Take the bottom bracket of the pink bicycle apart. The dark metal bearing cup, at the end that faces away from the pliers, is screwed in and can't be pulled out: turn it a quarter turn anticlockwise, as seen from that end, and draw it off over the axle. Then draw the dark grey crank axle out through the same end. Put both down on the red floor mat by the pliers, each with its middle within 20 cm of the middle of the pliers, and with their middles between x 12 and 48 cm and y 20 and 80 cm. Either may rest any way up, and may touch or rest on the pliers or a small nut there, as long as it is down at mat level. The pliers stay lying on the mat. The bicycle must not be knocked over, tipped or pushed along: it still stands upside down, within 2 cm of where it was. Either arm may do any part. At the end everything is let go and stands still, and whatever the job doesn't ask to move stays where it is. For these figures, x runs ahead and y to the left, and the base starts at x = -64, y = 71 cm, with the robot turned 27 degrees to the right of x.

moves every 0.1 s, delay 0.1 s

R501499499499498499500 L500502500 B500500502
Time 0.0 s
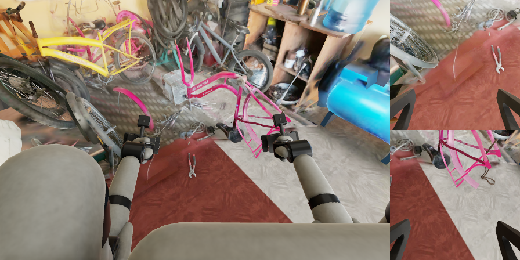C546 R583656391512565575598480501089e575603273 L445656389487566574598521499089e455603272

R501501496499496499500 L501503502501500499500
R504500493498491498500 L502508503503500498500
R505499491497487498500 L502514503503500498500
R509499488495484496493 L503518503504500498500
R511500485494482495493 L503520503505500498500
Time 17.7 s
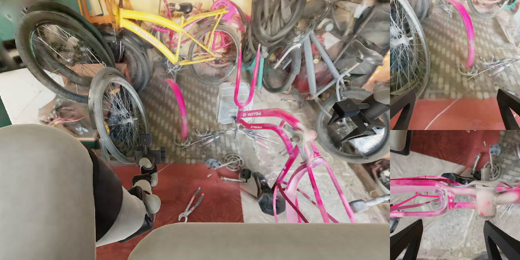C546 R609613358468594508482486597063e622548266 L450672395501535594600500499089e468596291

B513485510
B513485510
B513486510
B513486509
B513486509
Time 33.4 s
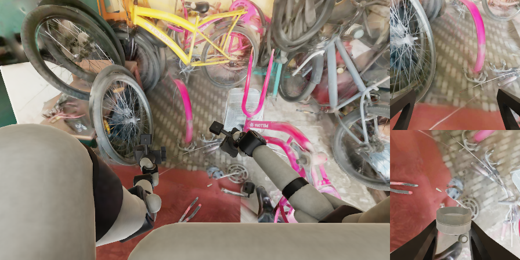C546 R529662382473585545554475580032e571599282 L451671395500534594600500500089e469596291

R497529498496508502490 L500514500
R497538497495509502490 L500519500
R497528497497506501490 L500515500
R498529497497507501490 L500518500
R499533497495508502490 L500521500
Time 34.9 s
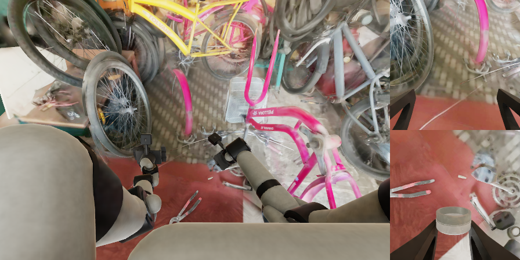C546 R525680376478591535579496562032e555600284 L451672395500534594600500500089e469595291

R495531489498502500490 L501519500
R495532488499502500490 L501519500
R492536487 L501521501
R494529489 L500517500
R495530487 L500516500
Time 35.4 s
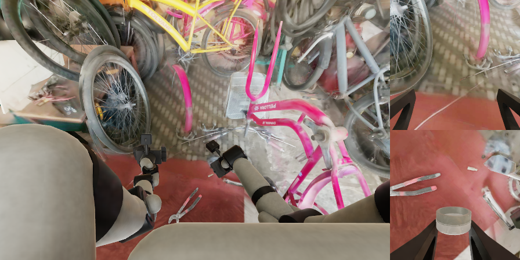C546 R522687370478592532581499559032e552602282 L451672395500534594600500500089e469596291

R494531488 L501517500
R491535486 L501519500
R493527487 L500515500
R495529486 L500516500
R494531487 L500519500
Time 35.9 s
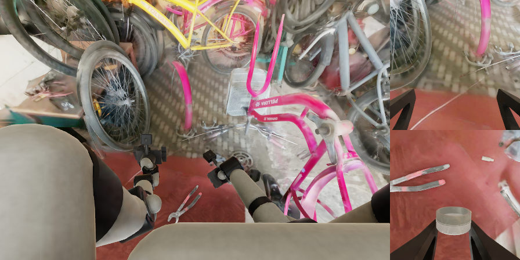C546 R519694363478592531581500559032e550604278 L451672395500534594600500500089e469596291

R492535486 L500522500
R494528487 L500518499
R495530486 L500519499
R493530488 L500521500
R491535487 L500524500
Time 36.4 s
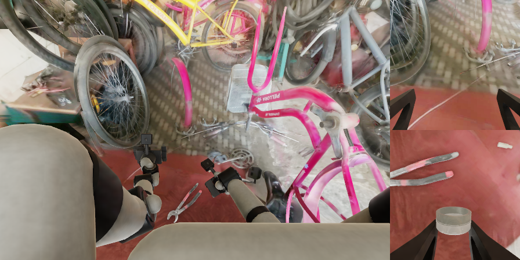C546 R517699357478592531581500558032e549605275 L451671396500534594600500499089e469596291

R493528488 L500518500
R494529486 L500519500
R493530488 L500522500
R491535487 L500527500
R493527490 L500520500
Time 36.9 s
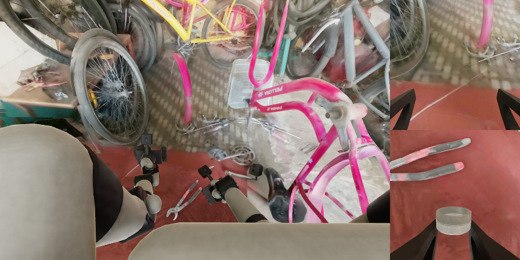C546 R514704352478592532582499558032e547606272 L452671396501534594600500499089e469595291

R494528489 L499521500
R495526493 L499521500
R495526494 L499522500
R496523494 L499520499
R497521494 L499517500
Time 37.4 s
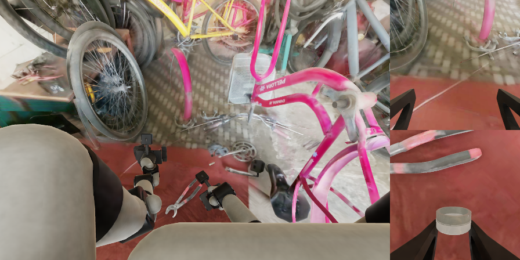C546 R511707347478592532582500558032e546607270 L452671395501534594600500499089e469596291

R498517497 L499515500
R498513500 L499513500
R498511500 L499511500
R498510500 L499510500
R498508500 L499508500
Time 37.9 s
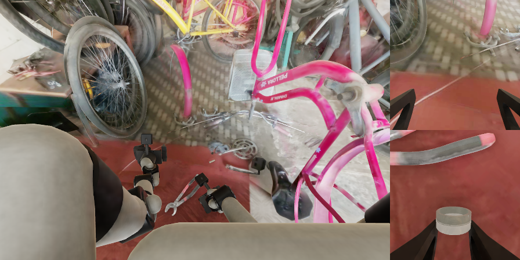C546 R511708345478592531582500558032e546607269 L452671396501534594600500499089e469596291

R498508500 L499509500
R499509500 L499510499
R500508500 L500509499
R501505501 L500505500
R500501502 L500502500
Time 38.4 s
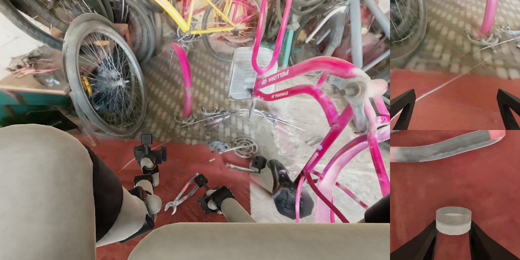C546 R510708345478592531581500558032e545607269 L451671395500534594600500500089e469596291

R500500502 L500502499
R501500502 L500502500
R501500502 L500502500
hold
hold
hold
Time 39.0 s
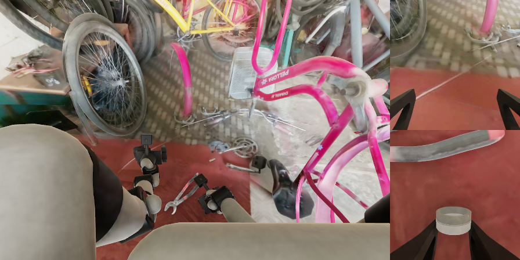C546 R510708345479592532581499558032e545607269 L451672395500535594600500500089e469596291

hold
hold
L501502500
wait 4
R500501500500501500520 L499515494493500500500
R500502500500500500519 L498530488485500500500
R499502500499500500518 L498526489487500500500
L497523487488500501500
R500502498 L498528483485500501500
